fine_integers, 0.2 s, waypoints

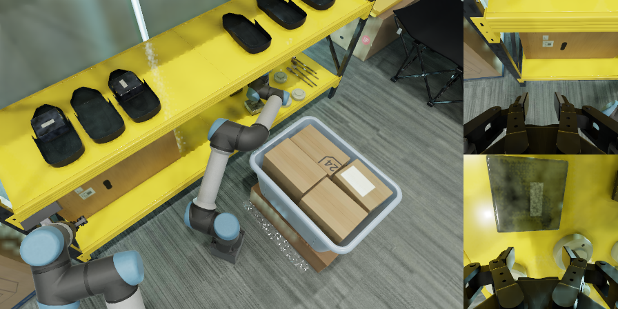R 119 -1129 95, -2 -30 -95, 79 -59 16, 63. L 370 72 618, 43 -24 -87, -49 -87 0, 35. Camera -183 142 1503, 19 -48 -86, -93 -38 0
11941,-112857,9475,25806,12601,-2245,6280,36974,7153,61828,28247,-7320,7506,3491

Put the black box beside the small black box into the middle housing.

10772,-113407,7088,25238,12353,-3659,6300,36977,7149,61846,28251,-7334,7505,3533
